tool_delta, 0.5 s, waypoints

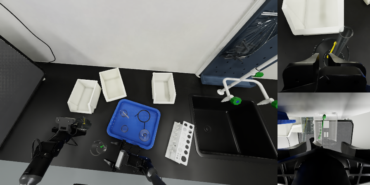R -167 695 -39, -95 9 30, -31 -1 -95, 85. L -379 639 104, -11 78 62, 98 20 -8, 15. Camera 776, 1 89 45, 100 -1 0

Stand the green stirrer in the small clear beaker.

R480483430516506505501 L492516488490494521501
